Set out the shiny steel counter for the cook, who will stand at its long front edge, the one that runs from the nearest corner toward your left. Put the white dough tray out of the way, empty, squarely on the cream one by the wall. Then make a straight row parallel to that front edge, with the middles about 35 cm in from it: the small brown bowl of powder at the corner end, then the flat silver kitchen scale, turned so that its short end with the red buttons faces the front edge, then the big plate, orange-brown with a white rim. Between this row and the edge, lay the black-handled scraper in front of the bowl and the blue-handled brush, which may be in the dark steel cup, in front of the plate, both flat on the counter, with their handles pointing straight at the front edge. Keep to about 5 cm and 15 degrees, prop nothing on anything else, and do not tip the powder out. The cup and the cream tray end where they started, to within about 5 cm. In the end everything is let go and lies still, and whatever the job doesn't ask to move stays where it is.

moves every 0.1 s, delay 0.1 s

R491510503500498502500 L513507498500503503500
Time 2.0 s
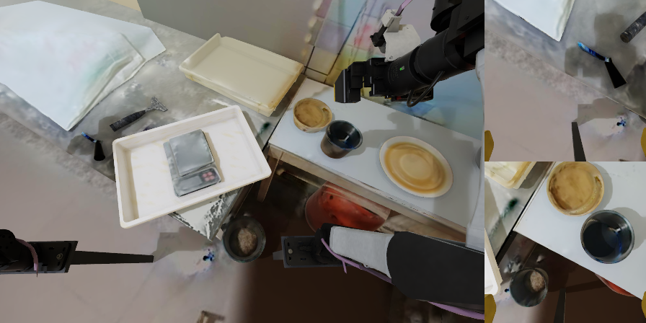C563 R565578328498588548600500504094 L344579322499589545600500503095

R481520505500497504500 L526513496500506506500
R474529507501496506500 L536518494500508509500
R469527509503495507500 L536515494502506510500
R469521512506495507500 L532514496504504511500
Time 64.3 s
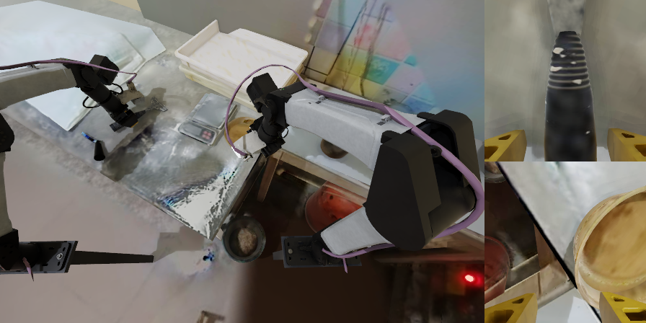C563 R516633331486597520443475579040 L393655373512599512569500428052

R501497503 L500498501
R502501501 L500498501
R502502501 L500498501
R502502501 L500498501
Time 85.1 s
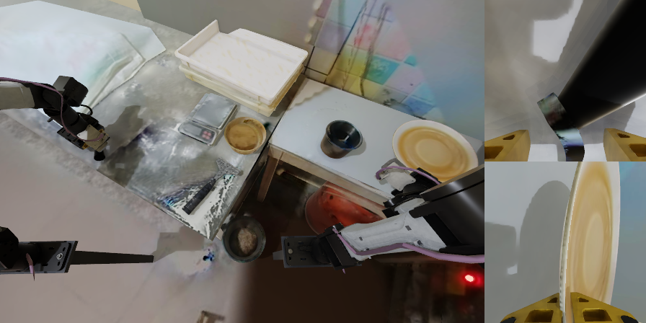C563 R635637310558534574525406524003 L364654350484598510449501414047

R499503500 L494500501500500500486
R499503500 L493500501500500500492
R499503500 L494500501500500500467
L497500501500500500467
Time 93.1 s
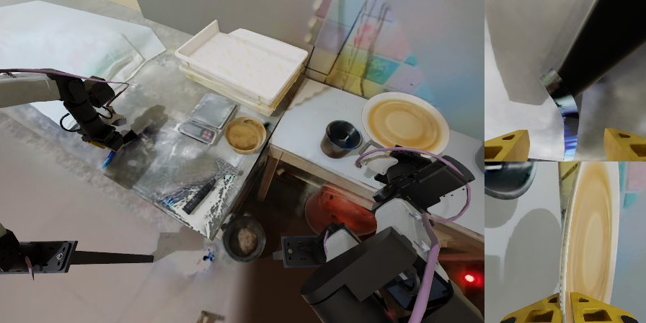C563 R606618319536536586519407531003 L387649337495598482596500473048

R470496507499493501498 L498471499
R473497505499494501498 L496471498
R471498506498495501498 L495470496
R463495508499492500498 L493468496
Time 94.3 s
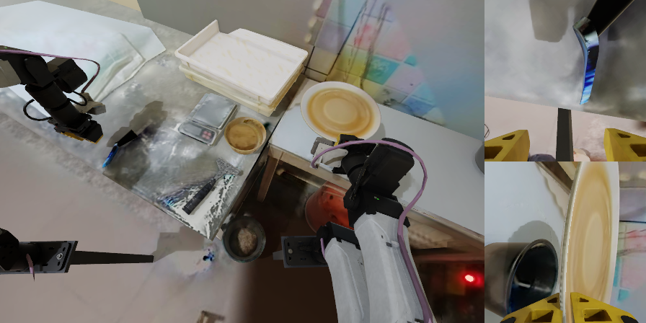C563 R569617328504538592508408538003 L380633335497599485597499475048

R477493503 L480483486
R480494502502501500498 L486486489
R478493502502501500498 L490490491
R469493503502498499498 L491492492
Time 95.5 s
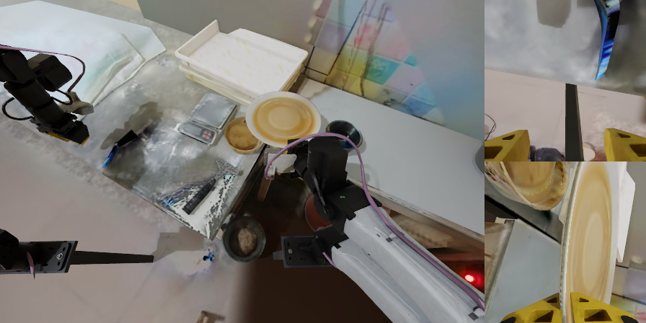C563 R535623327480546586495412546003 L375628331495599484596501473048

R472469512510500504498
R474468515511500505498
R471469516511500506498
R463470518510498506498
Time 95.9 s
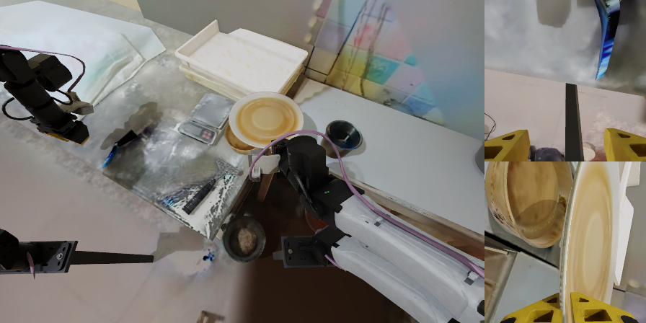C563 R524624327474547584491412546003 L375628331495599484596501473048

R469468516510499506498
R469466518511502507498
R466467521511504507498
R458471522510504506498
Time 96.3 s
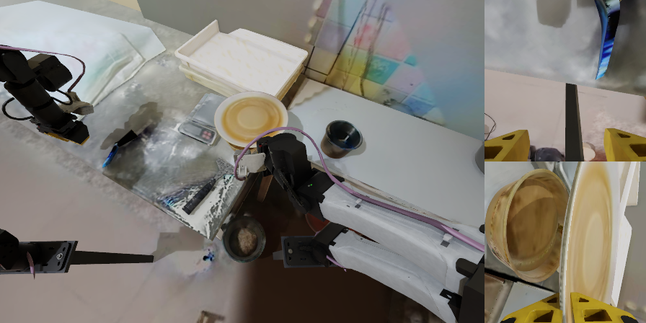C563 R513624329468547582488412546003 L375628331495599484596501473048

R470471519510505507498
R472471520510507507498
R470471522510508507498
R460474525509507507498
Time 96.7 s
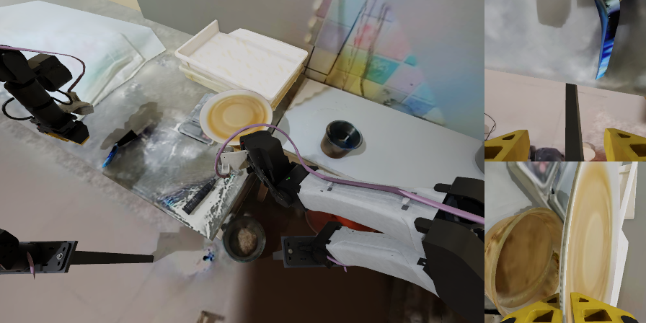C563 R502625332467546582487411544003 L375628331495599484596501473048

R469474521508506507498
R471475521508507507498
R469476522508507507498
R460480523508507506498
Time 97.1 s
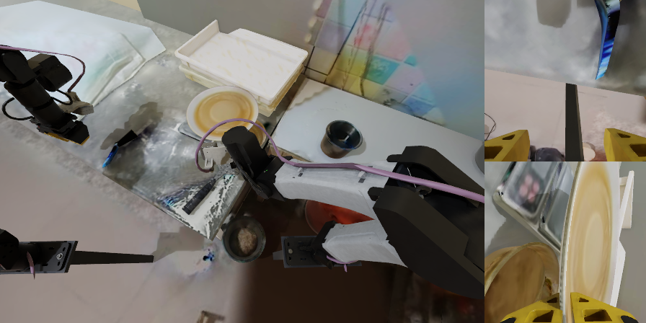C563 R491625336466545583487411544003 L375628331495599484596501473048

R470479519507506506498
R471479518507506506498
R469479520507507506498
R460481523507507505498
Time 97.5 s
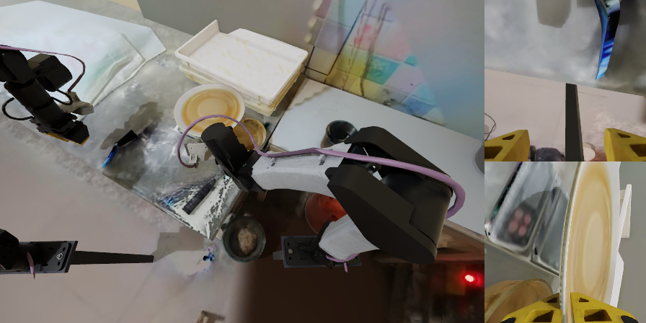C563 R480626340466544583488411543003 L375628331495599484596501473048

R469482518507506505498
R472483517506506504498
R471485519506507504498
R463486523505507504498
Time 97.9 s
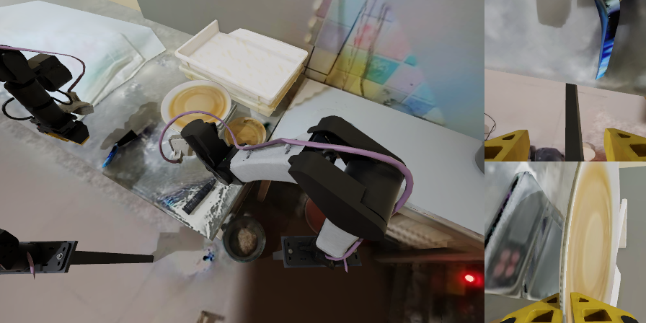C563 R469626344466543584489410542003 L375628331495599484596501473048

R472487517505506503498
R474489516504505502498
R474492519504506501498
R467493523504506501498
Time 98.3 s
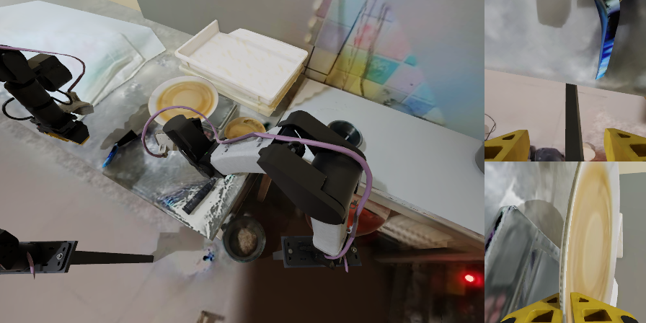C563 R458627349465541584491409540003 L375628331495599484596501473048

R465495524503506502498
R465496523503505501498
R471495522503506501498
R472497524503506501498
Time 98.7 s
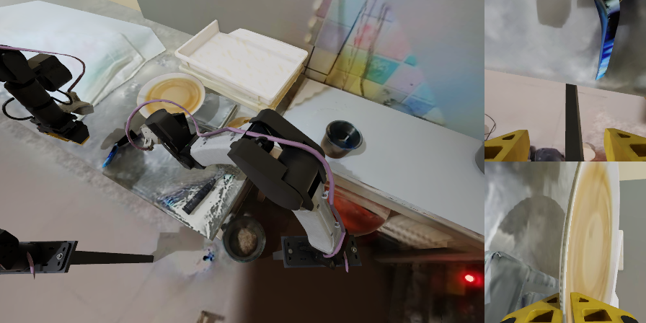C563 R445629356465540585492409540003 L375628331495599484596501473048

R472498525503506500498
R473498524503505500498
R474499525503505500498
R474501526503505500498
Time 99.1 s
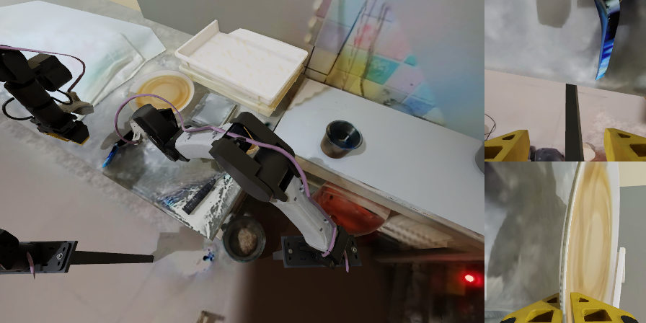C563 R434633362465540585493409540003 L375628331495599484596501473048

R478499523503505500498
R484503520501505499498
R489507518500505498498
R493511516499505499498
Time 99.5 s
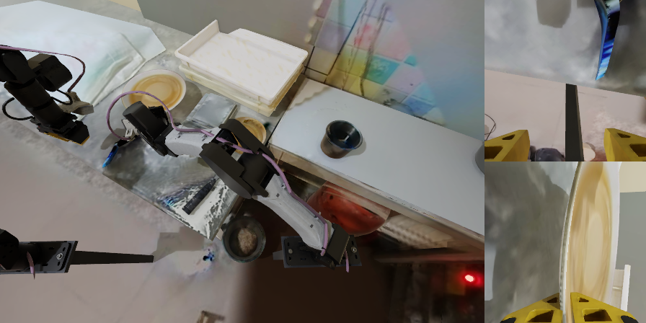C563 R425637368465540585493409540003 L375629331495599484596501473048

R497513512498505499498
R502512510498504499498
R503507510498504499498
R504502510500504501498
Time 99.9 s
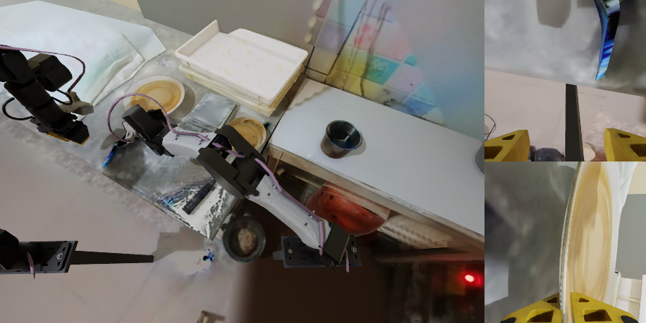C563 R423644370466544583490411544003 L375629331495599484596501473048

R504495511501505502498
R504493510502505502498
R504494510502505502498
R504494510502505502498
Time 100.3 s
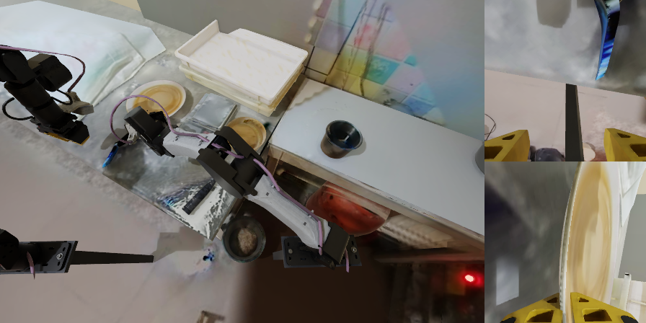C563 R423647370466546582490412546003 L375629331495599484596501473048

R504496510501505501498
R504496510501505501498
R504494510502504502498
R505492510502504502498
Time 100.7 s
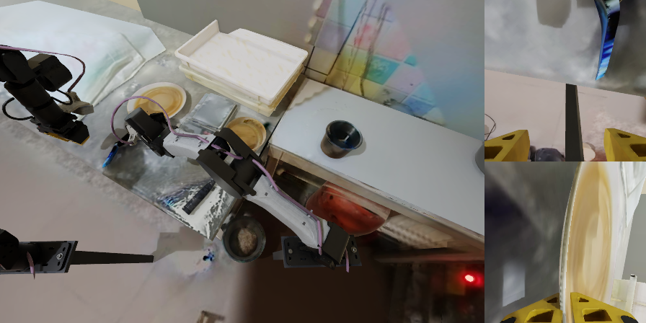C563 R423649370467547581490412547003 L375629331495599484596501473048

R505493509502504501498
R505493509502504501498
R505493509502505501498
R505493509502505501498
R505493508502504501498
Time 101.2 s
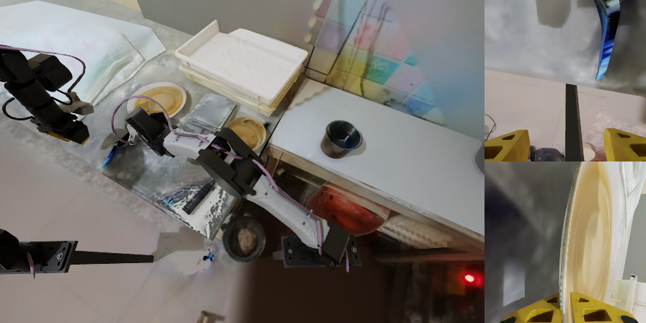C563 R423649370466547581490412547003 L375629331495599484596501473048

R505493506502504500498
R503494504502503500498
R501494502
R499496501
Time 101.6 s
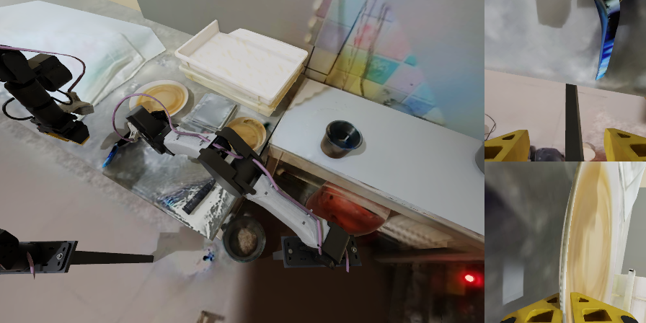C563 R424648372469546583492412546003 L375629331495599484596501473048

hold
hold
hold
R499501499
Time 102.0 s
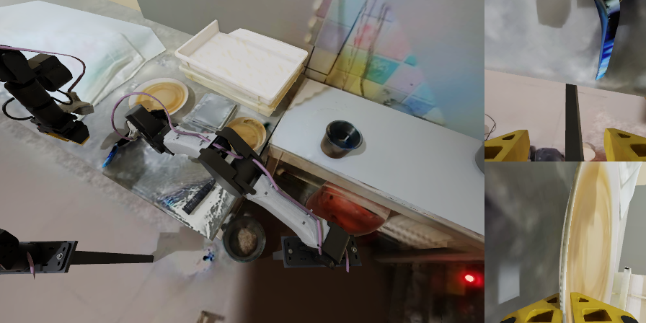C563 R424647373469545584493411546003 L375629331495599484596501473048

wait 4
R499502499
R499503499
R499505499
R499506499
R499507499
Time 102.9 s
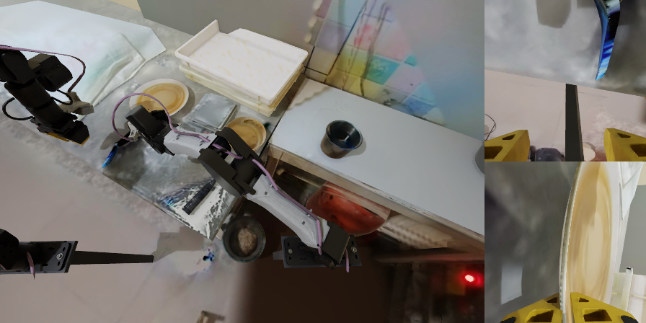C563 R424648373470546583492411546003 L375629331495599484596501473048

R499506500
R499505500
R498505500
R498504499
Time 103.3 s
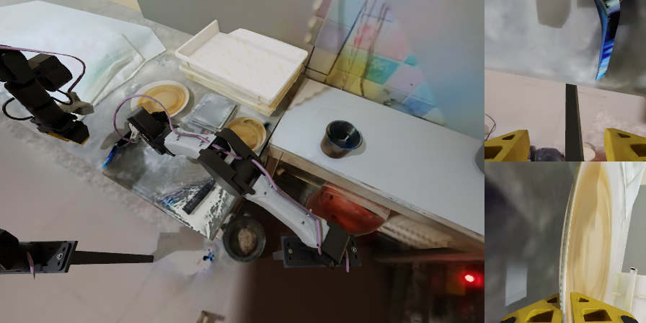C563 R424650372470546583492412546003 L375629331495599484596501473048

R499504499
R499503499
R499503499
R500504500
R500504500
R500503499
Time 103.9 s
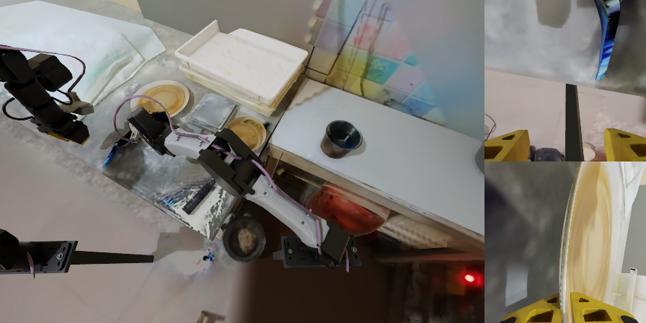C563 R424650373470546584492411546003 L375629331495599484596501473048

R499503499
R500503499
R501503499
R500502499
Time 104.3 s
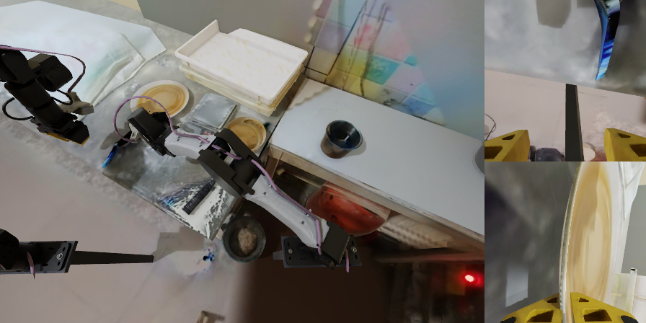C563 R424650373469545584493411545003 L375629331495599484596501473048

R500502499
R501502499
R501502499
R501502499
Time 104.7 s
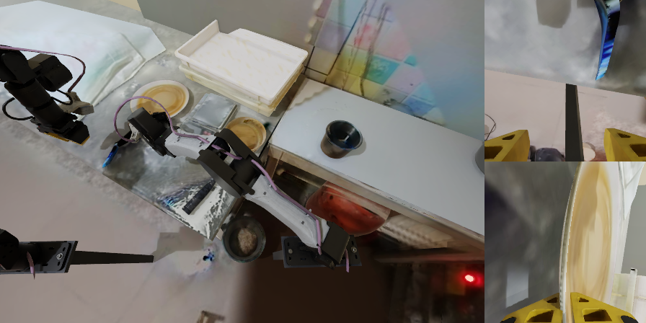C563 R424650373469545584493411545003 L375629331495599484596501473048

R501502499
hold
R500502499
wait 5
R501499500499500499514
R501498501499500499511
R500497499497500499518
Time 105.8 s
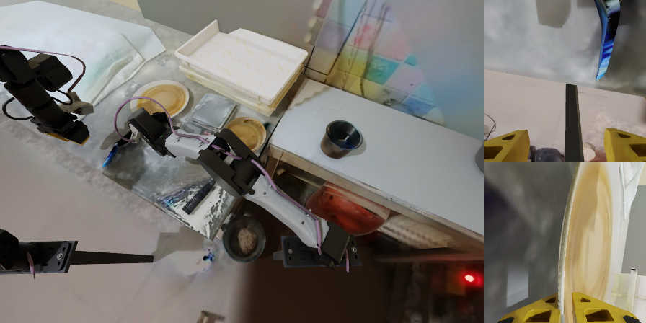C563 R424651373469545584493411545009 L375629331495599484596501473048

R499496499494500499509
R500496498492499499506
R501500497491500499500
R504505491493500499500
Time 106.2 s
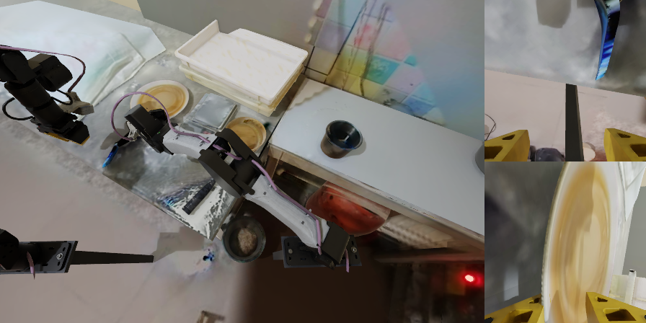C563 R423648372469548582492413548023 L375629331495599484596501473048

R505504487495501499500
R505503483496500499500
R505495482
R505493479
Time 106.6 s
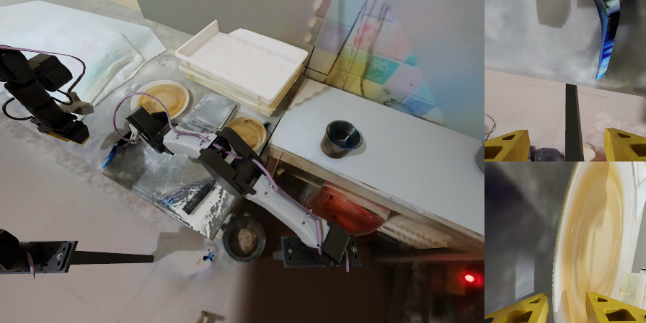C563 R425651370470552580491415552023 L375629331495599484596501473048

R503491477
R502479478
R502467481
R506457482
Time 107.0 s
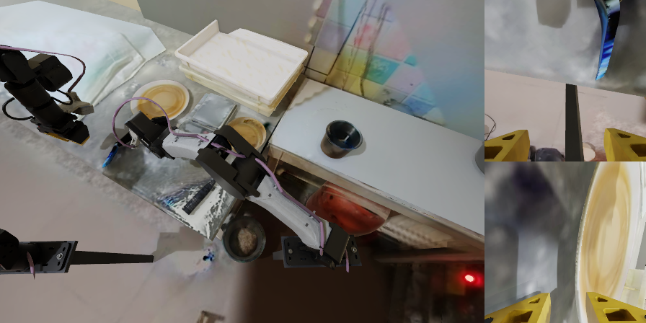C563 R426650364471554579489416553023 L375629331495599484596501473048

R511450483500502503500
R523456481500504503500
R533467479499504502500
R538478478498505501500
